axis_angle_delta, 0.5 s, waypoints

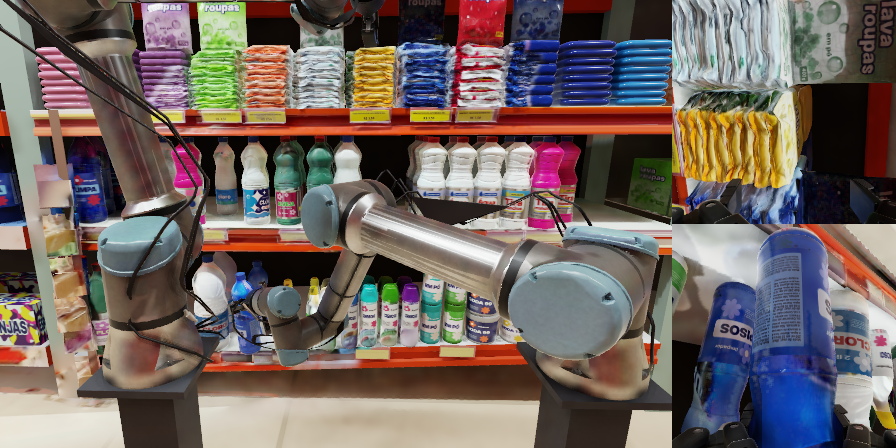R 538 354 -234, 75 56 -35, -62 78 -8, 61. L 448 -25 514, 96 -17 -24, 24 -4 97, 87. Camera -582 26 279, 97 4 -23, 4 -100 0

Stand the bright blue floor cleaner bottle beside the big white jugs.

right position: 3.0 -0.1 0.0; rotation: 0.66 -0.73 -0.19 0.8; gripper: 2.2
left position: 0.0 0.1 0.0; rotation: -0.02 -0.71 -0.70 0.2; gripper: 8.8
